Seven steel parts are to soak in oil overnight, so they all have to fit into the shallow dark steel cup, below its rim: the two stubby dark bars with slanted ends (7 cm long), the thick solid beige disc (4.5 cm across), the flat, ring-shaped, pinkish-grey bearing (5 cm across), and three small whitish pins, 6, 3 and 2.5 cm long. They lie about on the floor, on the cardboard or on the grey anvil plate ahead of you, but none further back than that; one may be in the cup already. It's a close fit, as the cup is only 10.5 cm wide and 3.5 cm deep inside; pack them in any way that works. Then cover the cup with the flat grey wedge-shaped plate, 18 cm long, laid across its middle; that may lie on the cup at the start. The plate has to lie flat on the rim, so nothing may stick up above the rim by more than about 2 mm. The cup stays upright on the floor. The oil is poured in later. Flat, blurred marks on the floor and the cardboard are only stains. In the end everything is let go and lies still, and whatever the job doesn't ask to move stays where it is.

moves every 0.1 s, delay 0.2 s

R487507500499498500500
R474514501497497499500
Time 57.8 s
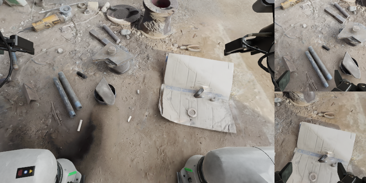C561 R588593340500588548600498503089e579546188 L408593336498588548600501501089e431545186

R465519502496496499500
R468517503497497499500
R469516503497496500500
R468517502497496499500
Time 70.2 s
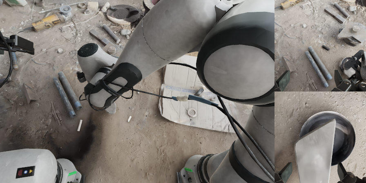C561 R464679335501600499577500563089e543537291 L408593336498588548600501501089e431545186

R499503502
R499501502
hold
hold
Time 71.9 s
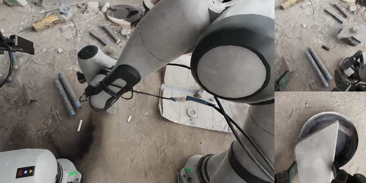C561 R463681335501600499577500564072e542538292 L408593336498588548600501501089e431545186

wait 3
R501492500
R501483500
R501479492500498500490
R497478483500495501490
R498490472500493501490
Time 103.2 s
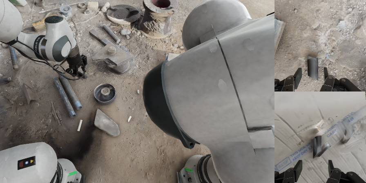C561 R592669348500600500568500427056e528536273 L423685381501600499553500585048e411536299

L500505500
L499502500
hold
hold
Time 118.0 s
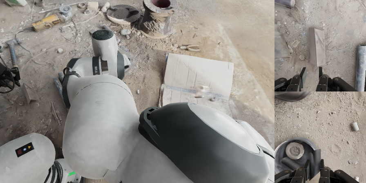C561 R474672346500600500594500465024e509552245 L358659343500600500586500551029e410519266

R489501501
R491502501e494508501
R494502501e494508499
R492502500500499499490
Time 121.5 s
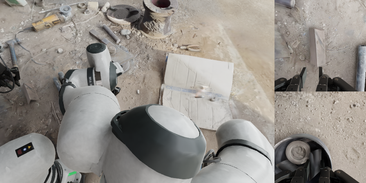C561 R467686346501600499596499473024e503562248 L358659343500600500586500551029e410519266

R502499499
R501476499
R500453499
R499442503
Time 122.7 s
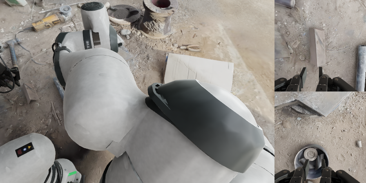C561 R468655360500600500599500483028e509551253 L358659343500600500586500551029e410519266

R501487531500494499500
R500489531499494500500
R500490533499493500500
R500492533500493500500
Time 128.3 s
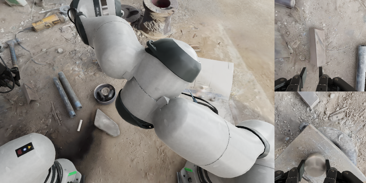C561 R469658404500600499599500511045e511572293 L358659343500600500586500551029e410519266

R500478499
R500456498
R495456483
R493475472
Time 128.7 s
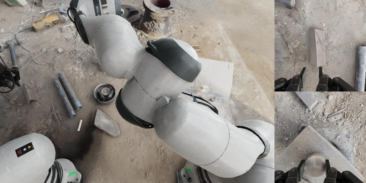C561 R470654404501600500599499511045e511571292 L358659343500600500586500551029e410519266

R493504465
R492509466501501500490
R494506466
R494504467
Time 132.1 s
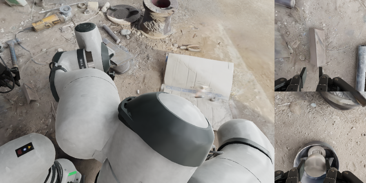C561 R461672354501600499600499506045e504560252 L358659343500600500586500551029e410519266

hold
R500508500
R501515500501499501490
R500515501
R500513501
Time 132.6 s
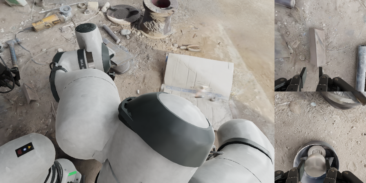C561 R461673354500600499600500507045e504560252 L358659343500600500586500551029e410519266

R498509501
R499511502
R500510502
R499508501
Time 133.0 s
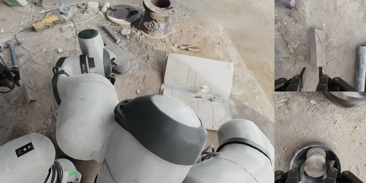C561 R461677353500600500600500507045e503561252 L358659343500600500586500551029e410519266

R498507502
R499509503
R499510503
R499507502
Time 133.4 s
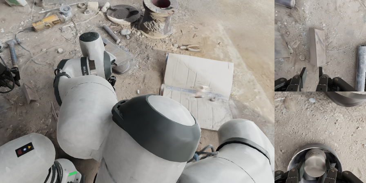C561 R461681354500600500600500507045e502563253 L358659343500600500586500551029e410519266

R499503501
hold
hold
hold
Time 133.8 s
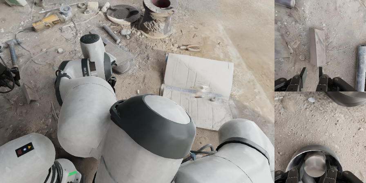C561 R461683354500600500600500507045e501564254 L358659343500600500586500551029e410519266

hold
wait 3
R500500500500500500514
R500500500499500500506
R500500500499500500506
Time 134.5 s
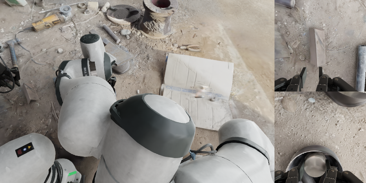C561 R461683354500600500600500507045e501565254 L358659343500600500586500551029e410519266

R500499500
R501477499
R502454499
R513452496
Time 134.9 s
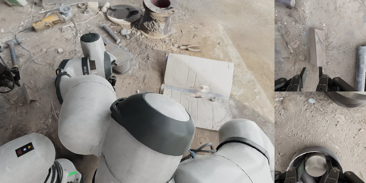C561 R461682355500600500600500507050e502563254 L358659343500600500586500551029e410519266

R526470495499499499500
R536497496
R534504496
R533505495
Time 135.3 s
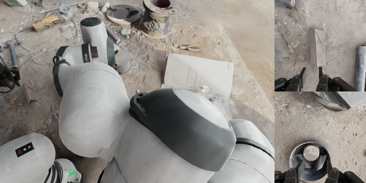C561 R467667354500600499600500508050e507555251 L358659343500600500586500551029e410519266

R534505496500499501500
R533504496
R533505495e505493493
R534505495501499501500e504494493
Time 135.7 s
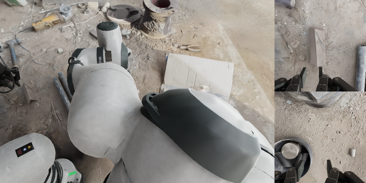C561 R481670353501600499600499509050e509551249 L358659343500600500586500551029e410519266

R534505495
R520503497
R516502497
R516502498
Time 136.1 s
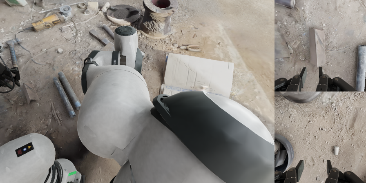C561 R494672352500600500599500510050e511549248 L358659343500600500586500551029e410519266

R523504497499499500500
R512501498
R507500499
R509501499
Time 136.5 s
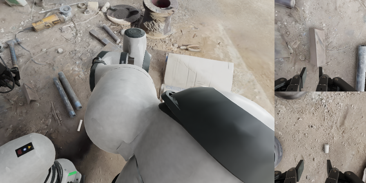C561 R501673351500600500599500511050e512548248 L358659343500600500586500551029e410519266

R512502498
R509501499
R507500499
R508501499
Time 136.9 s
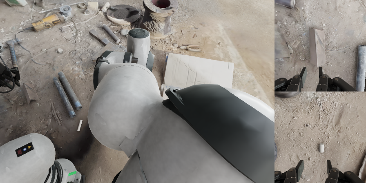C561 R505674351500600499599500511050e512547248 L358659343500600500586500551029e410519266

R508501499
R507501499
R503500499
hold
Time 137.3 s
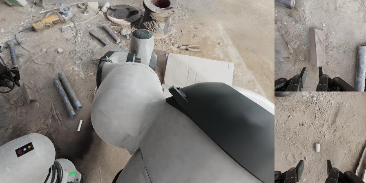C561 R508674350500600500599500511050e513546249 L358659343500600500586500551029e410519266

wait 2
R499511507501502500500
R498520513501503500500
R500520512
R499517508499501500500
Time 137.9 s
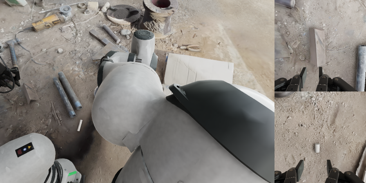C561 R508676351500600500600500510050e512547250 L358659343500600500586500551029e410519266

R497514504
R499517504500501500500
R501512505
R499509501
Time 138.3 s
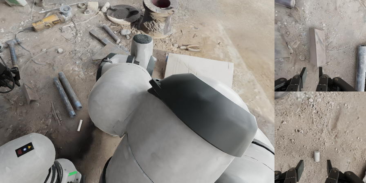C561 R507683354500600500600500508050e509551255 L358659343500600500586500551029e410519266

R499507500
R501509501
R501509502
R499509501
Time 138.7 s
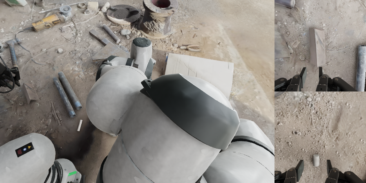C561 R507687355500600500600500507050e507554256 L358659343500600500586500551029e410519266

R500509501
R500507501
R500503501
hold
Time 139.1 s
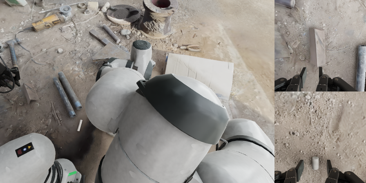C561 R507690355500600500600500507050e506556257 L358659343500600500586500551029e410519266

hold
hold
R501501500500500500460
R501501500500500500460
R501501500500500500460
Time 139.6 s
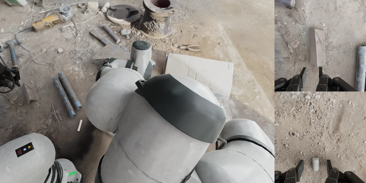C561 R507690355500600500600500507049e506556257 L358659343500600500586500551029e410519266

R500501500500500500462
R500500500500500500471
R500500501500500500481
R500500501500500500487
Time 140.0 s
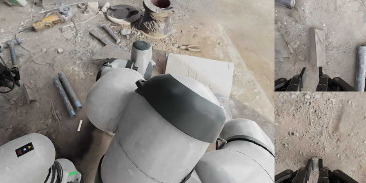C561 R507690355500600500600500507016e506556258 L358659343500600500586500551029e410519266

R500500501500500500487
R500500500500500500487
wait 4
R499477500
R499453499
R489448494
R482462490
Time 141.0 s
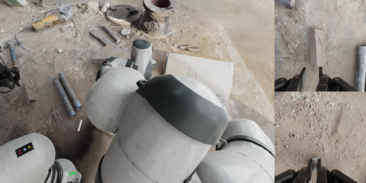C561 R507685356500600501600500508013e507555256 L358659343500600500586500551029e410519266

R475486492
R470494492
R468498492
R469499492
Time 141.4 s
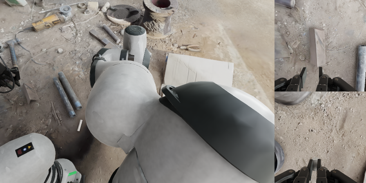C561 R500672354499600501600501508013e512548250 L358659343500600500586500551029e410519266

R468500492
R468500493
R468499493
R469499493
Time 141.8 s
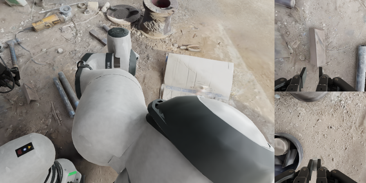C561 R485672350499600500600500508013e510551246 L358659343500600500586500551029e410519266

R482499495
R485500496
R484499496
R478499496
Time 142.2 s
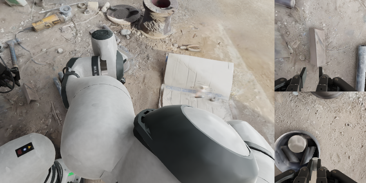C561 R474672347500600501600500508013e508553245 L358659343500600500586500551029e410519266

R489500498
R494500499
R492499498
R489499497e496506498
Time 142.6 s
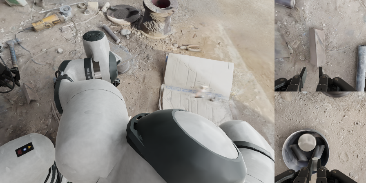C561 R468672346500600501600500508013e507555244 L358659343500600500586500551029e410519266

R492500498
R494500499
R493498499
R493498498
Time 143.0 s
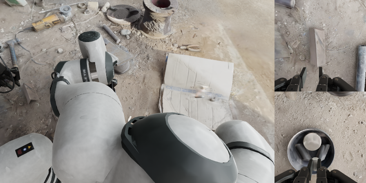C561 R465672345500600500600500508013e506557243 L358659343500600500586500551029e410519266

R494499498
R497500499
hold
hold
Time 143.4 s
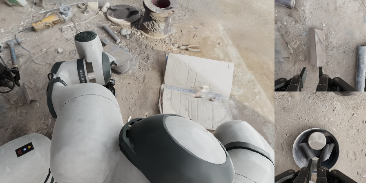C561 R461672344500600500600500508013e505557243 L358659343500600500586500551029e410519266

hold
R502506501
R503511502
R502511502
R500509502
